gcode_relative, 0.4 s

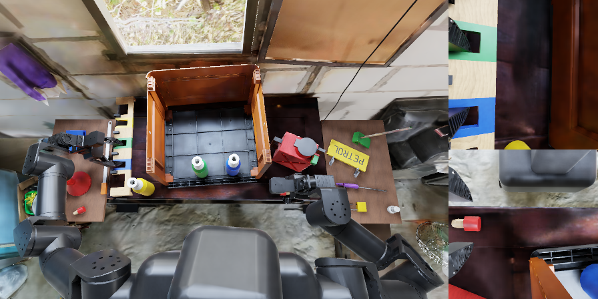R 262 -233 77, -1 17 -98, 100 0 -1, 50. L 415 435 60, 3 -53 -85, -100 -7 0, 66. Camera 150 -1 1049, 28 1 -96, 0 -100 -1

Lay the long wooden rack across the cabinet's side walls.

T1 G91 G1 X0.0 Y0.0 Z0.0 A0.0 B0.0 C0.0 S49.9
T2 G91 G1 X-8.5 Y9.4 Z45.4 A-3.4 B-1.6 C1.3 S24.4
